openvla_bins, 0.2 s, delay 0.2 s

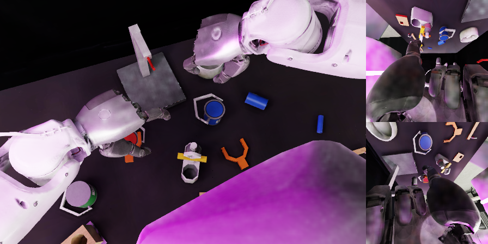R 53 -104 639, -3 25 97, 91 41 -8, 33, tips -43 -76 195, -40 -120 199, -24 -81 96, -2 -80 89, 17 -88 80. L -64 24 617, 44 19 88, 47 -88 -4, 67, tips -49 61 189, -51 145 195, -24 86 93, -4 87 86, 15 92 76. Camera 795, 0 -33 -94

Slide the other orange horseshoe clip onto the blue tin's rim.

128 128 128 128 128 128 96 128 128 128 128 128 128 128 128 128 128 128 128 128 128 128 155 156 139 143 124 147 110 130 132 128 131 121 127 128 128 128 128 128 128 128 128 128
